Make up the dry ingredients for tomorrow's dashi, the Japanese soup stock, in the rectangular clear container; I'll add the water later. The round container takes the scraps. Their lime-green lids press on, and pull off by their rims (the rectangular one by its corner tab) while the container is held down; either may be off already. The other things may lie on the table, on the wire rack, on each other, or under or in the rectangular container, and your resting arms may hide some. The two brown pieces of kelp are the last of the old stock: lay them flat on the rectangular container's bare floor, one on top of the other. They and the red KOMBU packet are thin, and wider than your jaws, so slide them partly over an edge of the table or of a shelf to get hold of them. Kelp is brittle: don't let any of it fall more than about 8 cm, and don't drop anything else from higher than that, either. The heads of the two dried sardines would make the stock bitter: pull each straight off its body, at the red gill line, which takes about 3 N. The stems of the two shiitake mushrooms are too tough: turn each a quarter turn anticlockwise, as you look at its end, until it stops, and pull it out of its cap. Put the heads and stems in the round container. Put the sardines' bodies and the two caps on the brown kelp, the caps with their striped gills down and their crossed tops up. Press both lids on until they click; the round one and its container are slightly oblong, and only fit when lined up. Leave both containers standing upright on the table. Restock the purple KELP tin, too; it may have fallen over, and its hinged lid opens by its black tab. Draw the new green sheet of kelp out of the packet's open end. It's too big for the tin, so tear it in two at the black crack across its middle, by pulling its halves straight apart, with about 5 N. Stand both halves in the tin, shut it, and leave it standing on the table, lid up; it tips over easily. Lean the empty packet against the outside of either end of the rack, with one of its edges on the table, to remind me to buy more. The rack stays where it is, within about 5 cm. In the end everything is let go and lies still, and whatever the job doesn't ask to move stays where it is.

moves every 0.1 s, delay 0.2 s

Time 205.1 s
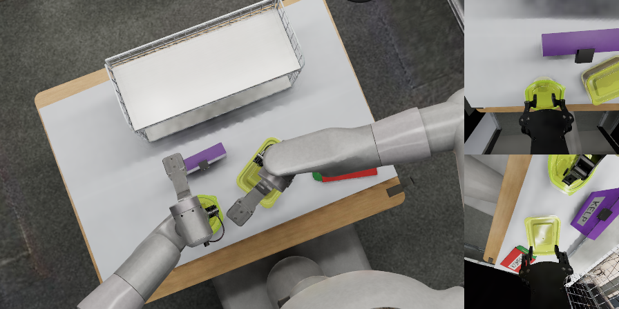C586 R519819265499600500421499561058e594726279 L478830240500600500591500541040e431732185

L501504498
L501503497
L501503497
L501503497
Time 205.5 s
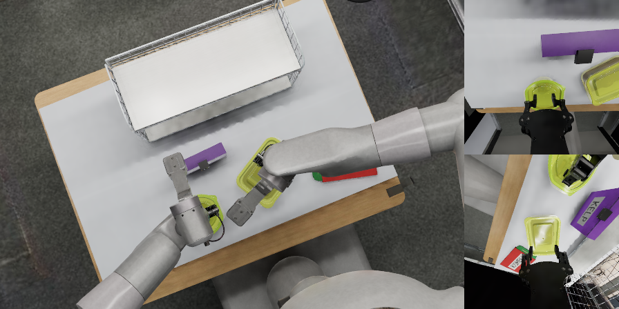C586 R519819265499600500421499561058e594726279 L478830241500600501591500541040e431731186

L501503497
L501504497
L501504497
L501503496
L501503496
L501503496
L501503496
L501488496
L501473496
L499464501
L499463502
L499478502
L499493502
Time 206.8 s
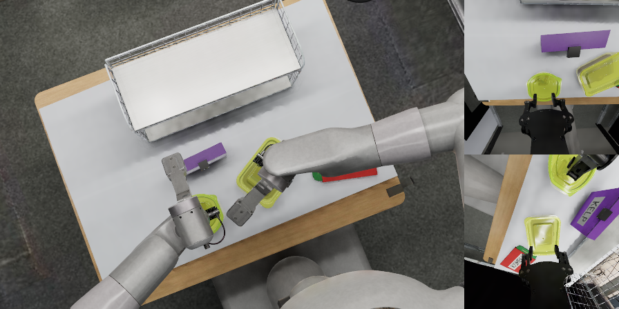C586 R519819265499600500421499561058e594726279 L479820239500600499591500541040e429728185

hold
hold
R512505508502494502492
R524509516504489503492
R528510518504491502495
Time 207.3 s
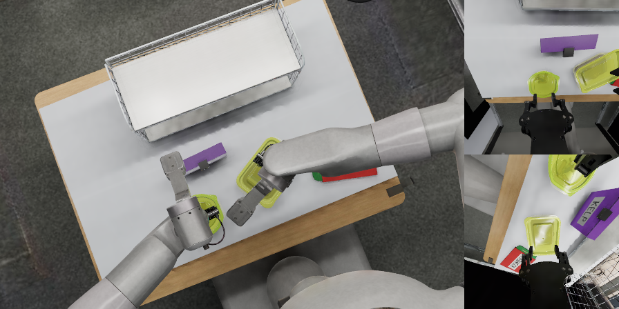C586 R519819265499600500421499561058e594726279 L479816240500600500591500541040e428726184

R527509518504490502500
R529510519504488502500
R527509517503490501500
R527509518502489500500
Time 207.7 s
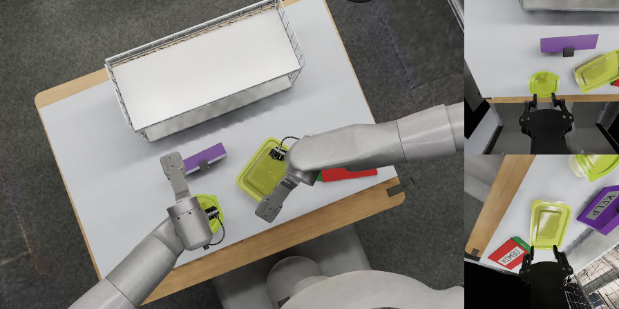C586 R530823272493600505411492545051e606723280 L479816240500600500591500541040e428726184

R528510519502487500500
R526509518502490499500
R526509518501490499500
R527510520501487499500
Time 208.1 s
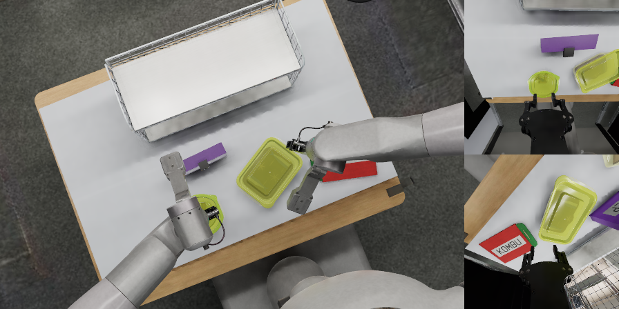C586 R540827279492599507404490528051e614719279 L479816240500600500591500541040e428726184

R527509519501490498500
R526509518500490497500
R525509518499488496500
R524508518499490497500
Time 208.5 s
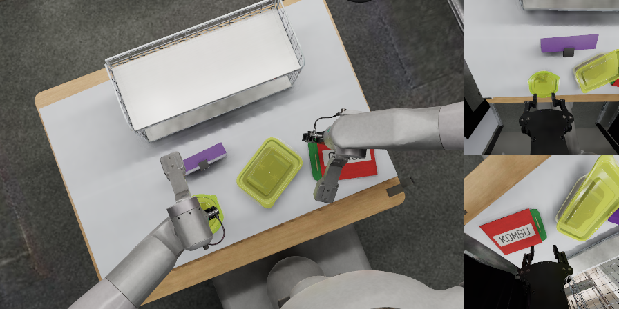C586 R550831285492600506401492511051e619716279 L479816240500600500591500541040e428726184

R513504512499495499500e506501497
R512504509499496498500e504503497
R512505506498495498500
R513505507499496498500
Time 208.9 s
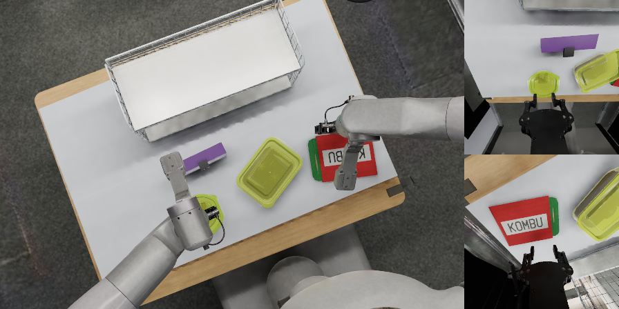C586 R558833291495600503400495498051e621714278 L479816240500600500591500541040e428726184

R511504507499497498500
R508503506499497498500
R506502506500497499500
R504502504500497499500
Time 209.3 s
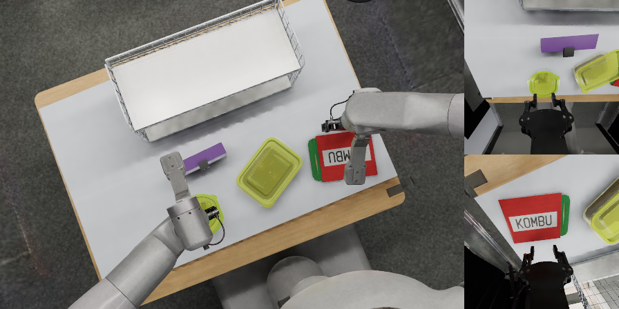C586 R562835293498600501400498493051e622715278 L479816240500600500591500541040e428726184

R505502504499497499500
R505502505499497499500
R503502504
hold
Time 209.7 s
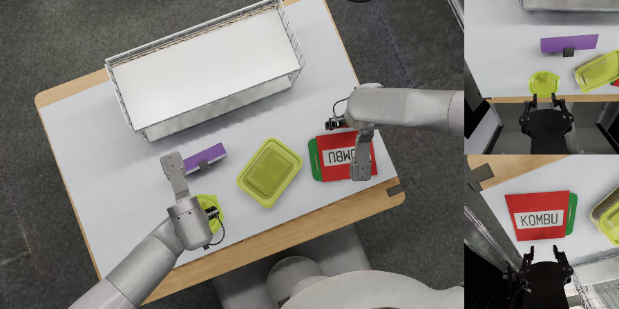C586 R565836295499600499401499488051e621714278 L479816240500600500591500541040e428726184

hold
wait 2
R500510499
R501519499
R503518496
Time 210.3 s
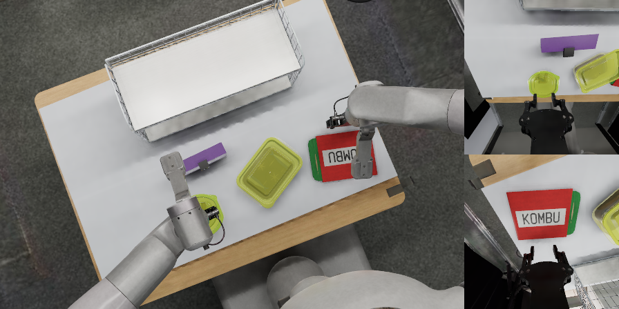C586 R565837296499600500401499488051e621715279 L479816240500600500591500541040e428726184

R502513495
R501506493
R501503489
R502501484
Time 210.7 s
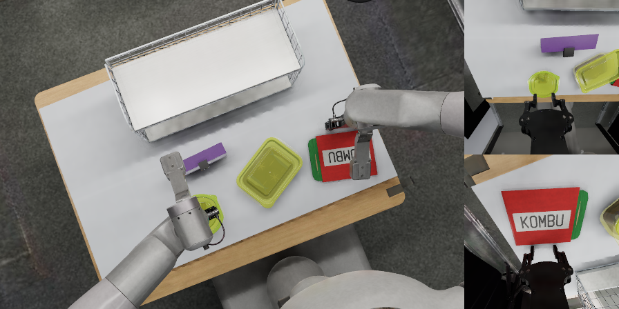C586 R565842295499600500401499487051e619718278 L479816240500600500591500541040e428726184

R505501480
R505501478
R504501477
R504500477
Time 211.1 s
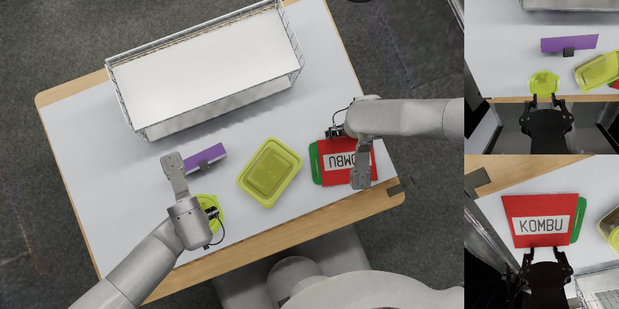C586 R565842290499600500401499487051e620718278 L479816240500600500591500541040e428726184

R505500477
R505501479
R505501479e509506493
R504501480e509506493
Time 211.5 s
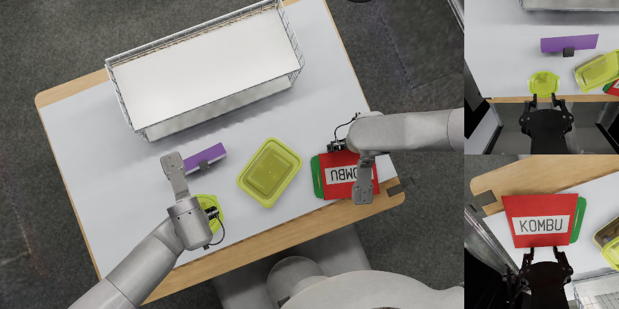C586 R567842281499600500401499487051e623718276 L479816240500600500591500541040e428726184

R504501480
R503500489
R502500496
R501496502
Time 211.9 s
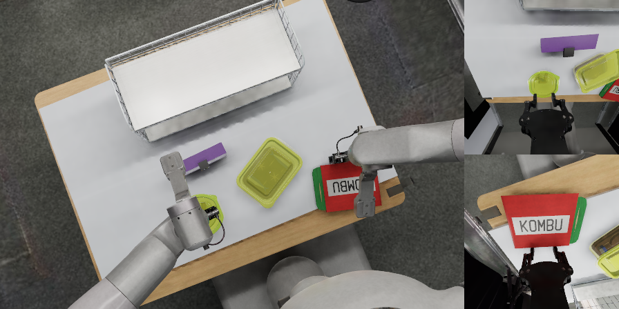C586 R568843274499600500401499487051e625720275 L479816240500600500591500541040e428726184

R501491505
R500480506
R499471505
R499480504
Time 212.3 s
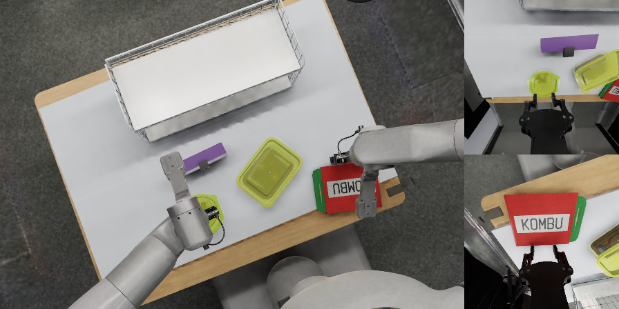C586 R568840274500600499401500487051e627718275 L479816240500600500591500541040e428726184

R499492503
hold
hold
hold
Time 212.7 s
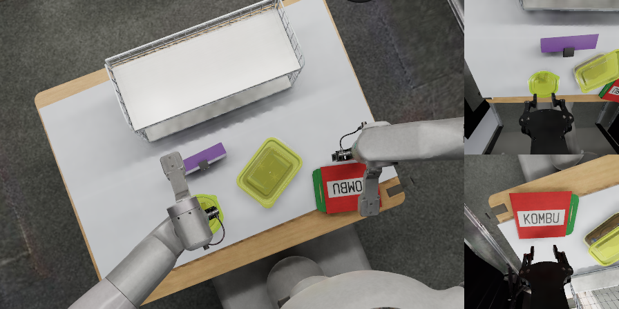C586 R568834275500600499401500487051e629715274 L479816240500600500591500541040e428725183

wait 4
L486495498505506498512
L472490496510512496512
L475493494506507498508
L477492494506508498500
L474489496510513496500
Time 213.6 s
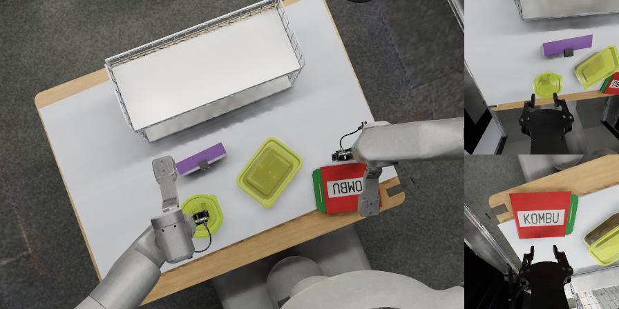C586 R568834275500600499401499487051e629715274 L474814240503600508595494532050e425721177

L476493494506507499500
L480494496506507498500
L479492499510513496500
L471495499510513497500
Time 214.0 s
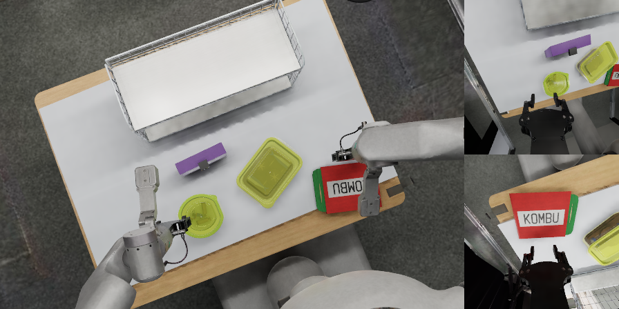C586 R568834275500600499401499487051e629715274 L464811238509598518598488517051e423711164

L476498501510513496500
L481501504510513496500
L484503507510512496500
L487505510510513496500
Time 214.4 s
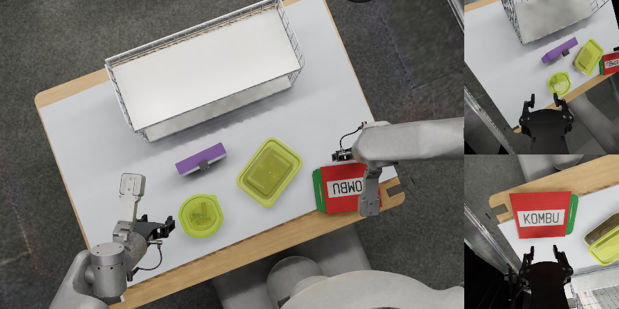C586 R568834275500600499401499487051e629715274 L456808239519593530598481496051e423705156

L488506510510513496500
L490506511510513496500
L490506512511514496500
L490507512511514496500
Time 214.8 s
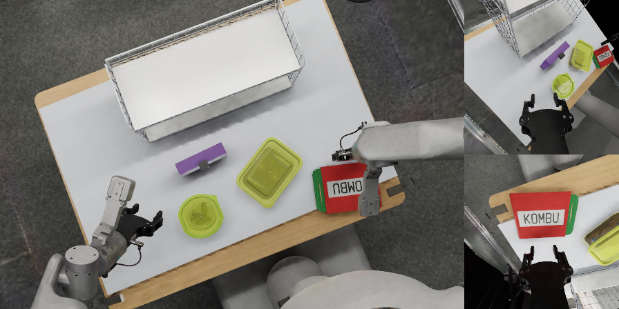C586 R568834275500600499401499487051e629715274 L450809245533585541593478470051e423705155

L490508512510513496500
L492508512510513496500
L494508513511514496500
L500510513511514496500
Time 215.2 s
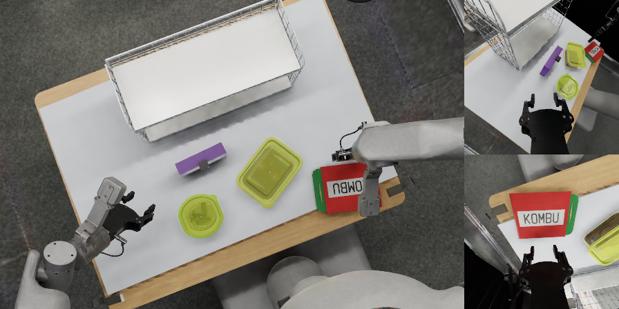C586 R568834275500600499401499487051e629715274 L447811250547575546583479448051e423710161

L504512514510514496500e507529522
L511514515510514496500e510533525
L516514517511513495500
L520515515510513496500
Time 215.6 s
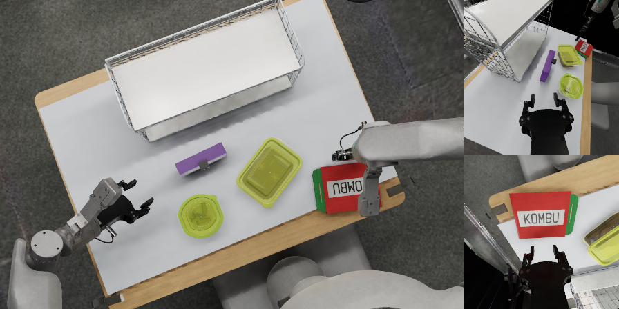C586 R568834275500600499401499487051e629715274 L447814256562564546568485429051e424719170

L519514514508510497500
L517512512506508497500
L509507506503505499500
L508505506503504499500
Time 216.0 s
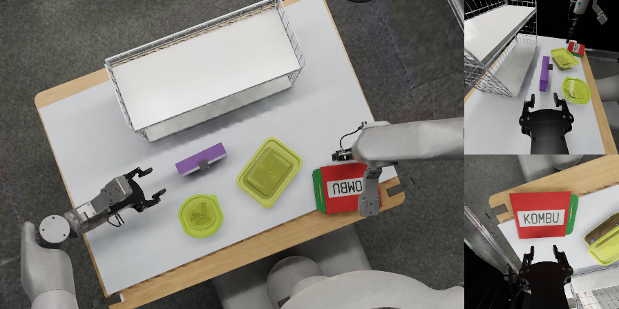C586 R568834275500600499401499487051e629715274 L454819262573554543554493416051e430730181

L508505505504504499500
L511505507503504498500
L507505505502504499500
L506504505502503499500
